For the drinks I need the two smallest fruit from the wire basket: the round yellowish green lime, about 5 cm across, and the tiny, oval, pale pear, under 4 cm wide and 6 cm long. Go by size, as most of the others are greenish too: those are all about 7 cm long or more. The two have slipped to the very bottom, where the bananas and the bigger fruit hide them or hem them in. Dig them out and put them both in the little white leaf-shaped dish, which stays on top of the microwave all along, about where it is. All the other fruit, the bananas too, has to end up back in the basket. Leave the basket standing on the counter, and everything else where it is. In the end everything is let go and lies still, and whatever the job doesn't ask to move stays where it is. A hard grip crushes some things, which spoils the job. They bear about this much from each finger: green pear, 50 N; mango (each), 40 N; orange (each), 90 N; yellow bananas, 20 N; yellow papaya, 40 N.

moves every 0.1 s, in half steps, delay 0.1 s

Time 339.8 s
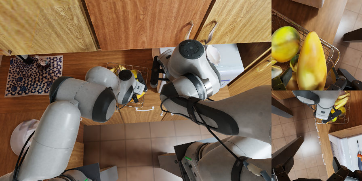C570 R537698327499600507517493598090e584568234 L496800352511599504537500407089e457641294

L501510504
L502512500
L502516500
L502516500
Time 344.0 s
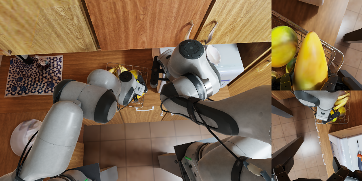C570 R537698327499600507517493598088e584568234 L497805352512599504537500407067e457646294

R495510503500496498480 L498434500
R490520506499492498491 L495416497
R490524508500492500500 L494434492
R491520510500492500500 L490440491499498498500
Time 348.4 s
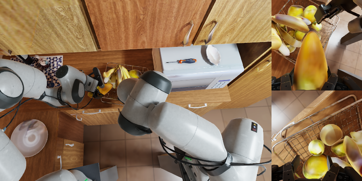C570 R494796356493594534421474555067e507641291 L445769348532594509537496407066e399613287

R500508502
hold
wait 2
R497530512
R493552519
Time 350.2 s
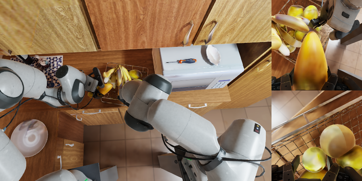C570 R492814362493594534421474555067e511658297 L445769348532594509537496407066e399613287

R500506502
hold
hold
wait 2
R498500500500500500460
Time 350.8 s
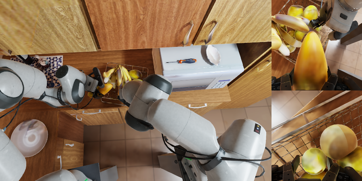C570 R492815362493594534421474555067e511659297 L445769348532594509537496407066e399613287

R498500500500500500460
R500500500500500500460
R502500500500500500460
R502500500500500500460
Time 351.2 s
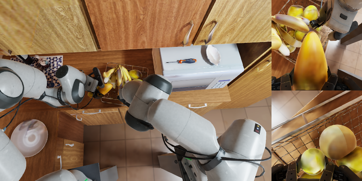C570 R491815362493594534421474555052e511659297 L445769348532594509537496407066e399613287

R502500500500500500460
R500500500500500500460
R500500500
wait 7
R504480493497500503490
R507460487495502505490
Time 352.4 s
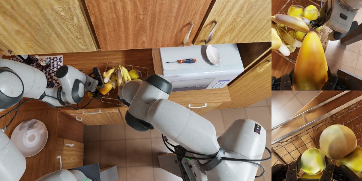C570 R492815362492594534421474555052e511658297 L445769348532594509537496407066e399613287

R511436480490500506490
R511430478488500505490
R509442480490500506490
R513444480491500504490
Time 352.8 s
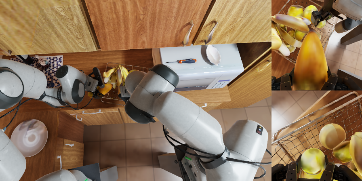C570 R494803359489595528422474557052e514646302 L445769348532594509537496407066e399613287

R512442476491498504490
R514430475489498504490
R524428479489500504490
R524432479489500504490
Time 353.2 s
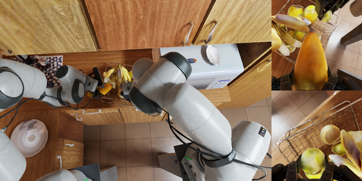C570 R496790355486596522423475558052e520631306 L445769348532594509537496407066e399613287

R522434476489498502490
R524434477490496500490
R527434480490496498490
R531436481492498498490
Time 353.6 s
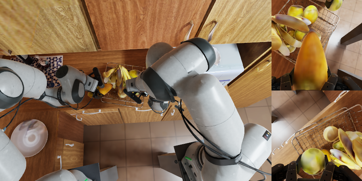C570 R501777351485598515422479559052e531616310 L445769348532594509537496407066e399613287

R538438480493496496490
R540442479493494494490
R541442483491496494490
R546444488494496490490
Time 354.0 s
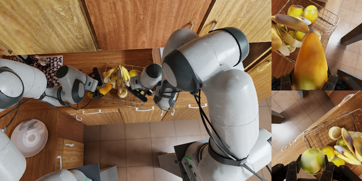C570 R509765347487599510420484557052e545602310 L445769348532594509537496407066e399613287

R552446488496494489490e569442479
R551448485497492487490
R550450487497494487490
R559452495499494485490
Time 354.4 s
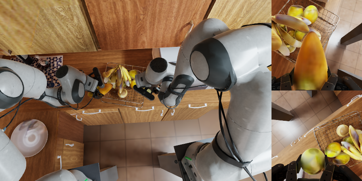C570 R519754345495600507416492554052e559591306 L445769348532594509537496407066e399613287

R557454493501494486490
R557456493504496482490
R559456502507496481490
R561458504509496480490
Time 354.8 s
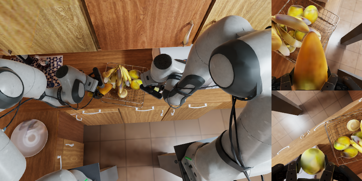C570 R531745344506600508414501550052e565582297 L445769348532594509537496407066e399613287

R564464507511496478490
R566466509514496477490
R565468513514498477490
R566472516515498479490 L529498501
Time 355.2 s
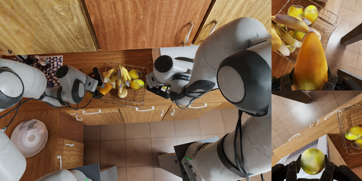C570 R545737346521596516413511548052e565576288 L445769348532594509537496407066e400613287

R567474520517498479490 L559496504
R567476520517498479490 L581494505
R567478522517498479490 L577494506502498499500
R564480523519500480490 L565496505
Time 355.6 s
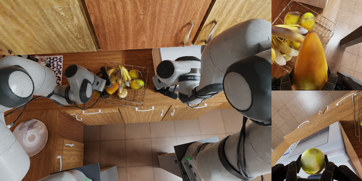C570 R559732349535590526414519548052e567574284 L458768348532594509536496407066e406613289

R568484524519500482490 L563498505
R567486528518498484490 L573498505502500499500
R567488530520498484490 L574500509
R567490530520500484490 L570502506
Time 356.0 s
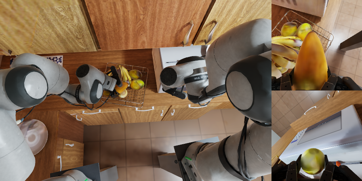C570 R573729354546581537417524550052e568574284 L472767349533594510537497407066e416613292

R562494535519500488490 L566504509503500497500
R560496543520498492490 L569502512
R561498547520496494490 L569506510503498497500
R556502548519496496490 L565518511503498497500
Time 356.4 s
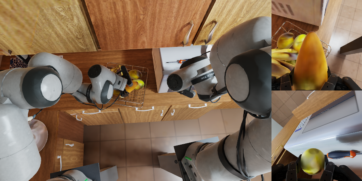C570 R586728361552571547419524553052e569575287 L486767351534593512537498407066e424616294

R551500555521498499490 L562532515503498495500
R550500557520496501490 L554544515504500493500
R550502557520496503490 L536556515502500492500
R548504559519496505490 L524564512501500494500
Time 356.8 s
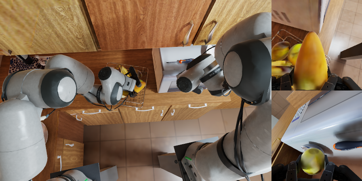C570 R597728371552563557418518554052e571578292 L498773353538592514537498407066e431624297

R545504562519496505490 L515572508501500494500
R542506564519494507490 L510574509504500493500
R539504561517494506490 L507568506502500492500
R535504553515496506490 L503560507501500494500
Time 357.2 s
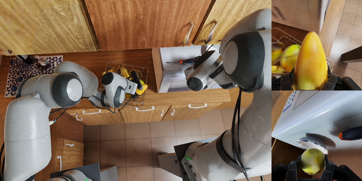C570 R607728383548557567416509553052e574582299 L501787353541590514537498407066e431639299

R525504541511496505490 L501542506
R517504533509496504490 L503524503
R516502528509498504490 L504510501
R514500528507498504490 L500508500500502498500
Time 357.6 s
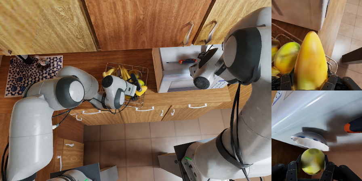C570 R612729390545553572415502552052e576585303 L501795354542589515537498407066e429648300

R509502523505498503490 L500510500
R510500519505498503490 L500510500
R508500516505498503490 L502506500
R506502518506498501490 L502504500
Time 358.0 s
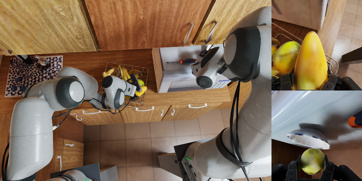C570 R614729393543552574414499551052e577587305 L501796354543589515537498407066e429649300

R506502518 L502506500
R504502517505498503490 L500506500
R504500511 L500504498
R503498507
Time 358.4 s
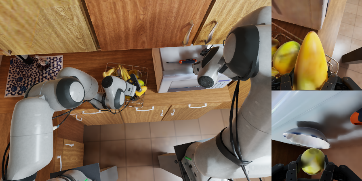C570 R616730396542550575414497551052e578588306 L501797354543589515537498407066e429650300

R499498504
R497498505
R501498504
R501498504
